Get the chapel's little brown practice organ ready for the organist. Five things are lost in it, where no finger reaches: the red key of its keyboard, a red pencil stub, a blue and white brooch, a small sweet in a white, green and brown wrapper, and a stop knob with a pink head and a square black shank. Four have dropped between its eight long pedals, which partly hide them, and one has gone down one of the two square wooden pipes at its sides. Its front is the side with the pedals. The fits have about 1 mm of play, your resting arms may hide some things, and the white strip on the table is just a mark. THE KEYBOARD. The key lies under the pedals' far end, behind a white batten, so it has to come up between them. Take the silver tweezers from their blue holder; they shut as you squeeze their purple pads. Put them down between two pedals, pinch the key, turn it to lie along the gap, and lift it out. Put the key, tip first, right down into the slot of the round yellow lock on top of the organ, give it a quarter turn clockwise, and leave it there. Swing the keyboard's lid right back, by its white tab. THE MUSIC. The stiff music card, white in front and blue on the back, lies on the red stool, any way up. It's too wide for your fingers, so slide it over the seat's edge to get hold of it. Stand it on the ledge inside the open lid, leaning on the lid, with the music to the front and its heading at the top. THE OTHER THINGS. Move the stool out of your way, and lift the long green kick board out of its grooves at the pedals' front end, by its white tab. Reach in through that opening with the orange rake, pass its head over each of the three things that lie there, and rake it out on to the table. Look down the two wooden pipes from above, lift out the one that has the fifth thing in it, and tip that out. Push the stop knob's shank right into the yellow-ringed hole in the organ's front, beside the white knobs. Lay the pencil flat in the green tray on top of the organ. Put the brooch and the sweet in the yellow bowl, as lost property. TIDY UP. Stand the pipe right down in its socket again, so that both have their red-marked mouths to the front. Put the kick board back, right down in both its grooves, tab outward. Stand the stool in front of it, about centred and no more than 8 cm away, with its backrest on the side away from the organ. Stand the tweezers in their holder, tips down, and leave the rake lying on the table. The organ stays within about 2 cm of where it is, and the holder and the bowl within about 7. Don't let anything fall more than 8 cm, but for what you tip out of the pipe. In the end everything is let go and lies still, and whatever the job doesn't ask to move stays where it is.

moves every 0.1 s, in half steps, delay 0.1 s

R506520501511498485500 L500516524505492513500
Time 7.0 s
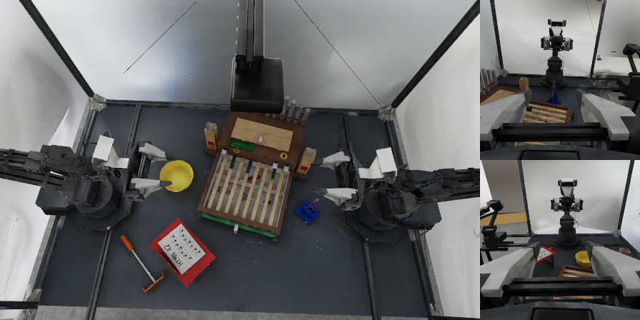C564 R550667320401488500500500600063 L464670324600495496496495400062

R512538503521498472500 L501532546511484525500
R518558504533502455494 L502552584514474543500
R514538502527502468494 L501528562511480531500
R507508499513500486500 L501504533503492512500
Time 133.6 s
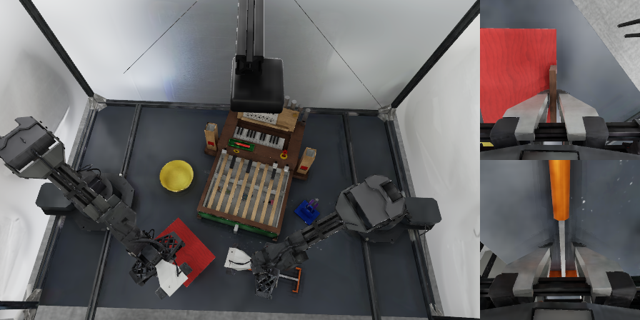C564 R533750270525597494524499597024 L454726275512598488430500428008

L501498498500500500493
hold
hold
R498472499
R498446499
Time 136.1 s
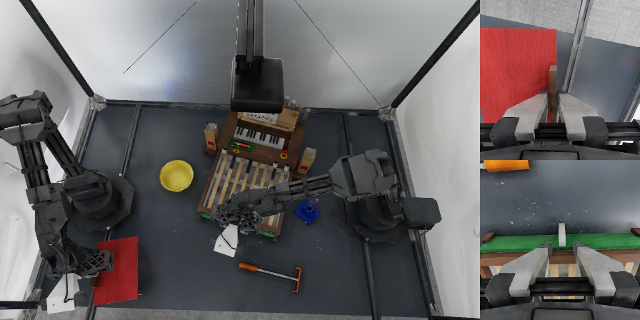C564 R503736305497600493404499528029 L405722269502598482401499485008

R499502497 L499526506
R502504496 L500516504
R502502496 L501510507
L500508504
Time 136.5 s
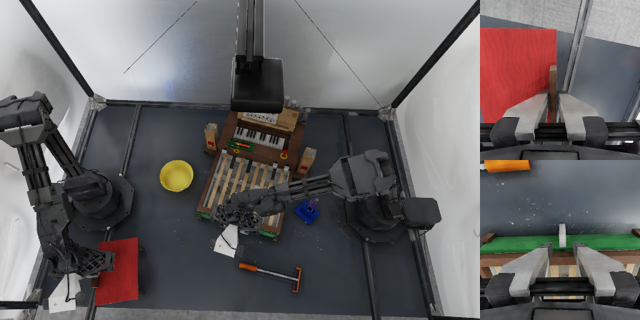C564 R503736305497600492404500528029 L404725269502598482401500485008

L499508506
L500508504
L500506504
L501504503
hold
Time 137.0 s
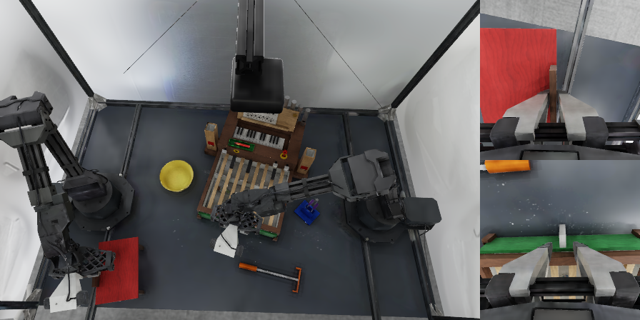C564 R503736304497600492404500528029 L404725269502598482401500485008

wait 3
R500514500 L500500500
R500530500
R501540498
R501542498
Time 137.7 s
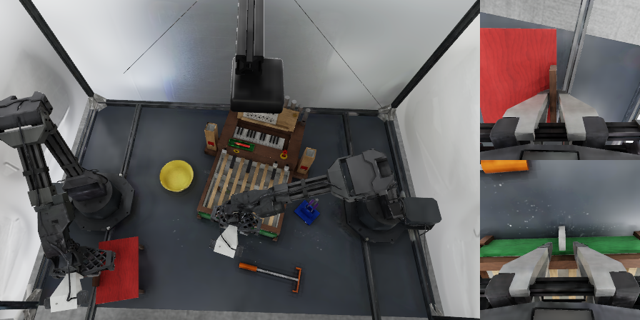C564 R503739304497600492404499528029 L404726269502598483401500485008

R503540499
R501538498
R500522500
R502512501
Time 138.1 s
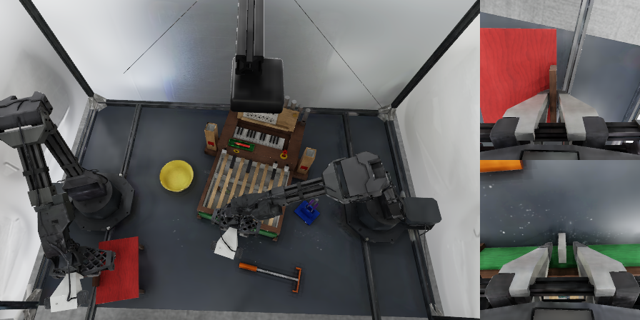C564 R503745304497600492404499528029 L404726269502598483401500485008

R501506503
R504506502
R502504501500500500472 L499498497498500499529
R502504501500500500472 L499498497500500500529
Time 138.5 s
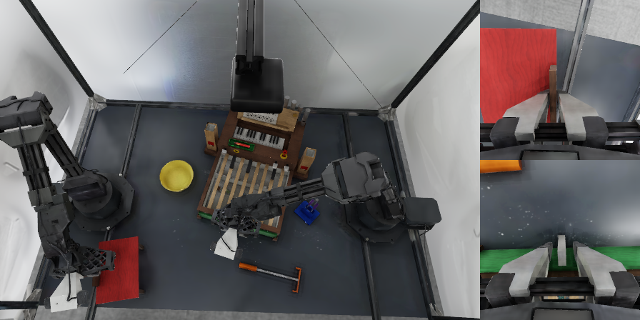C564 R503746304497600492404499527022 L404726269502598483401500485011

R502502501500500500485 L499498497500500500521
R501500503500500500492
R502500501500500500492
R501502503501500498492
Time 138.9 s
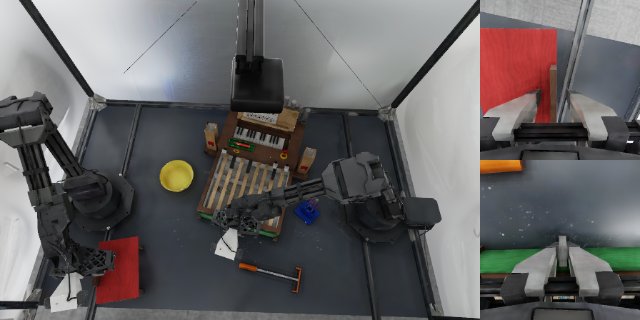C564 R503746304497600492404499527010 L404726269502598483401500484035

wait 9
R497490501 L499472506
R495476502 L498444510
R493462501 L521432518497494501500
R491452500 L544432524497486503500
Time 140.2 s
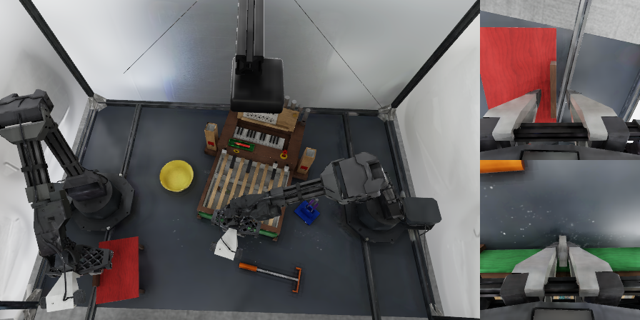C564 R503746304498600492404501527010 L404722270502599484401500485035

R492432499 L584458532498470505500
R492414492 L613480536499460508500
R493386486501500507492 L628496537500456511500
R491366481500500511492 L631502536500454511500
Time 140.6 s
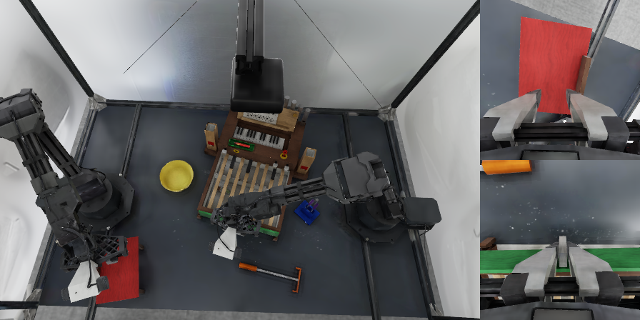C564 R504739303502600492404504527010 L419714276502599483405496468035

R509380519500500511492 L628506532500454511500
R528402556500500511492 L629510530498456510500
R545424587498500510492 L628516526498456510495
R553438602499502508492 L629522524498456510495
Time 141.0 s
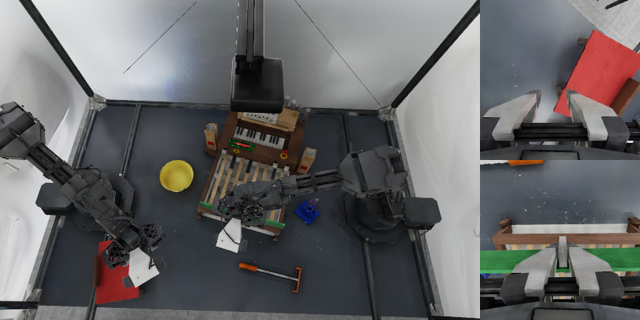C564 R507724309500600493404502526010 L441715281499599484418490443034

R555444603499502506492 L631524520498456510500
R554446596 L631524520498454510500
R555448594 L632524518499454508500
R557448595 L629528515499456508500
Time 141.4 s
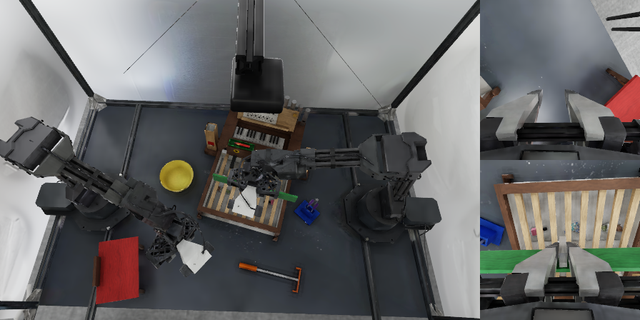C564 R517716328499600493404501527010 L464720284497599483437485424031

R549454583 L625534504499458508500
R540464563 L623538497499460508500
R521474531 L620546489498464505500
R508482506 L618548484498466505500
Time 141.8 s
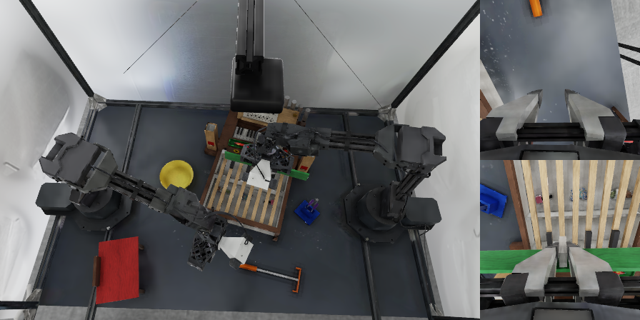C564 R525711343499600493404501528010 L485729284495598483459483410031

R499488493 L607542479498474504500
R497488492 L599536478499478502500
R496490494 L587520477498488499500
R498496495 L573512478497494497500
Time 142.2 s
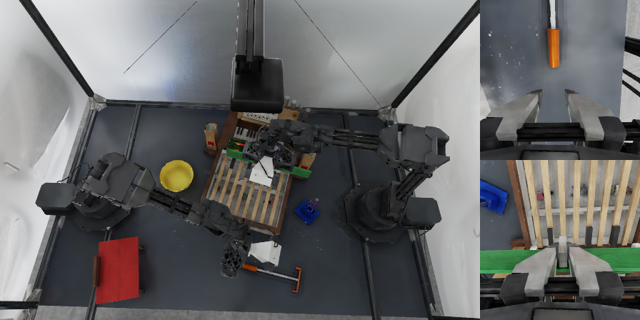C564 R526709344498600493404500528010 L503739279494598483474482405031

R498496495 L547496488
R500502496 L523486497
R499502497 L511480500
L508478501
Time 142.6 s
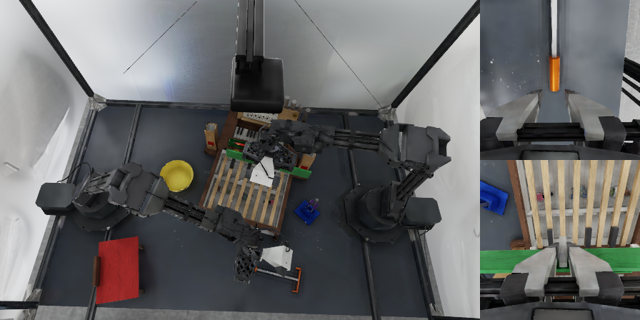C564 R526709343497600493404499528010 L510742277494598482476481405031

L505478502
L505480502
L505480502
L505480502
L505482502
L505484504
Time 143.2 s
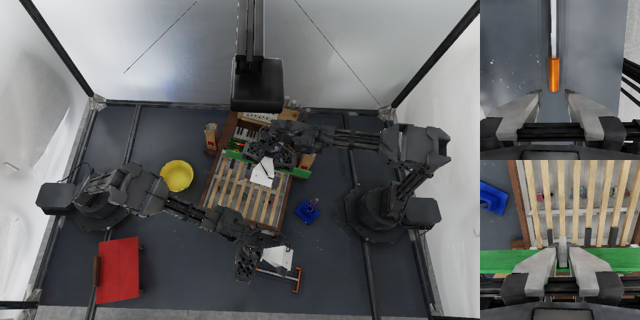C564 R526709343497600493404499527010 L510742277495598482476481405031

L504490502
L499496502
L501498503
hold
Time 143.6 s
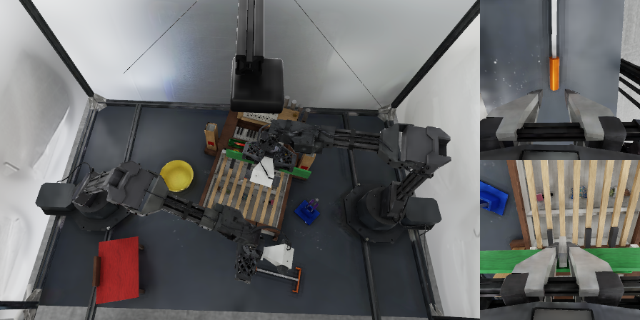C564 R526709343497600493404499527010 L511740277496598481476481405031

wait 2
L498518495
L497534492
L495550491
L490564489502500505500
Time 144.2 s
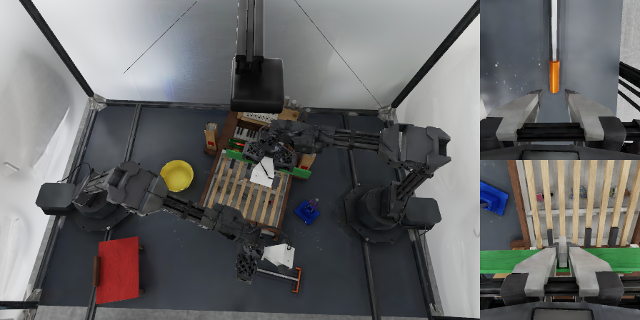C564 R526709343497600493404499527010 L512740277499598481476481405031

L487566490503502508500
L482564490503502508500
L484548491503502508500
L484538491501502507500
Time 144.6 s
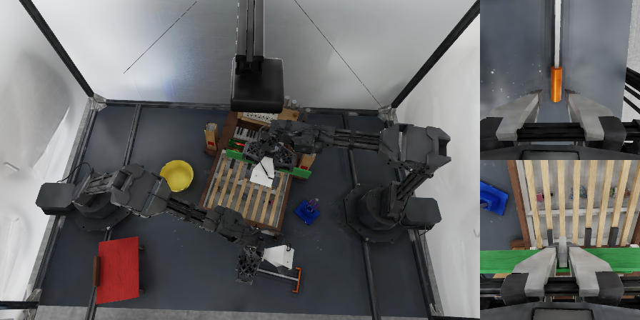C564 R526709343497600493404499527010 L512745277499598481477481405031

L484534493501502507469
L485530494502504505469
L483530495503504508483
L483532495503504508500
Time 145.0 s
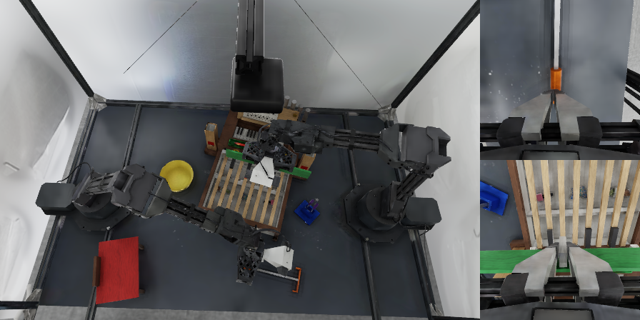C564 R526709343497600493404499527010 L512747276499598480477481405000

L487522494502502505500
L489520495
L486496498
L483472499
L449458512503496503500
